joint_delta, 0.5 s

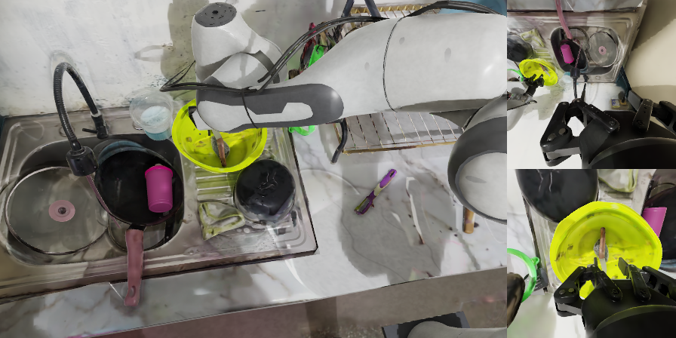R joints 17 43 22 -87 -19 127 43, 588 19 92, 0 1 -100, 0 100 1, 48. L joints 1 -64 9 -161 2 127 5, 350 434 400, 49 -3 -87, 1 100 -3, 87. Camera 127 58 794, 43 -14 -89, -17 -98 7

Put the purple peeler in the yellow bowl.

R470312505335570485535501 L500500500500500500500501
